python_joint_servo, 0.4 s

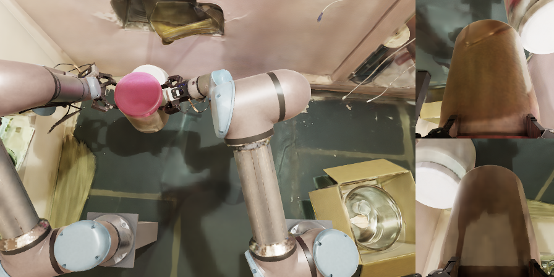R joints 107 -27 98 -183 -39 -61, 533 212 519, 0 82 -57, -100 0 1, 87. L joints 105 -36 103 -137 -142 115, 535 371 519, 0 -82 -57, 100 0 0, 87. Camera 77 1 1629, 26 1 -97, 3 -100 0
right.servo_j([1.870, -0.468, 1.705, -3.197, -0.676, -1.066])
right.gripper.move(0.087)
left.servo_j([1.829, -0.636, 1.805, -2.394, -2.484, 2.014])
left.gripper.move(0.087)

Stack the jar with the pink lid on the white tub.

right.servo_j([1.868, -0.430, 1.584, -3.159, -0.692, -1.009])
right.gripper.move(0.088)
left.servo_j([1.817, -0.587, 1.625, -2.228, -2.465, 2.060])
